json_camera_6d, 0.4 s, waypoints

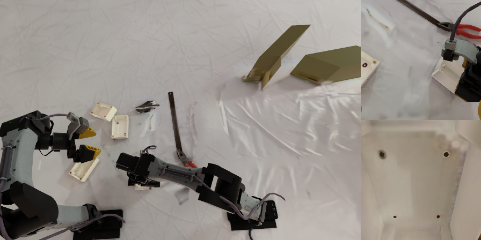R -151 258 821, -19 51 84, 98 10 17, 67. L -313 81 720, 78 9 62, 47 57 -67, 93. Camera 886, 0 -39 -92
{"right": {"position": [-0.151, 0.258, 0.821], "rotation": [-0.004, -0.852, 0.524, 0.981, 0.099, 0.168], "gripper": 0.067}, "left": {"position": [-0.313, 0.081, 0.720], "rotation": [0.415, -0.818, -0.397, 0.474, 0.567, -0.674], "gripper": 0.093}}

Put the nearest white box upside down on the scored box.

{"right": {"position": [-0.153, 0.227, 0.782], "rotation": [-0.146, -0.857, 0.494, 0.845, 0.151, 0.512], "gripper": 0.047}, "left": {"position": [-0.276, 0.036, 0.686], "rotation": [0.195, -0.734, -0.650, 0.358, 0.671, -0.650], "gripper": 0.094}}
